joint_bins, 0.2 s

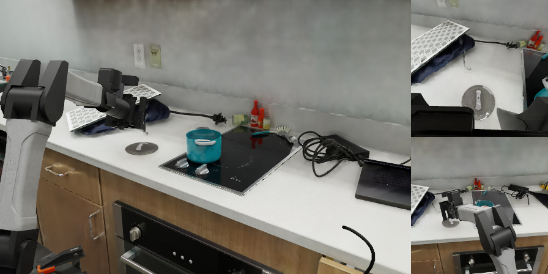R joints 43 120 95 -2 5 2, 447 392 89, 72 53 -46, 60 -80 1, 74. Camera -28 -617 469, 57 74 -35, 80 -61 0

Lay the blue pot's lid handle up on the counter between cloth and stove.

128 128 128 128 128 128 255
